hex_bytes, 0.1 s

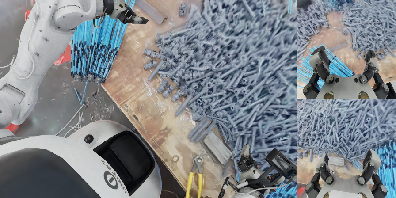R 335 723 -58, 53 60 60, 74 2 -67, 111. L -30 691 414, 75 57 35, 41 2 -91, 110. Camera 906, 0 99 16, 100 0 0

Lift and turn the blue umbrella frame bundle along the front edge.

80080080080080080040A77F7F471C7DF83893145E
